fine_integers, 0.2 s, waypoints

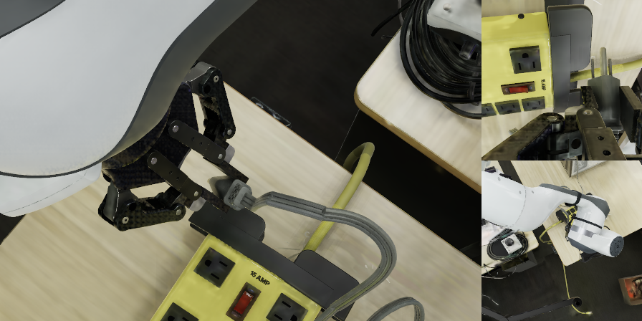R 375 297 113, -54 -16 -83, 7 -99 14, 21. Camera 288 388 631, 16 -21 -96, -80 -60 0
37463,29711,11279,28598,448,-8483,2089

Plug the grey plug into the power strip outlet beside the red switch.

37085,31740,11487,28050,423,-11811,2
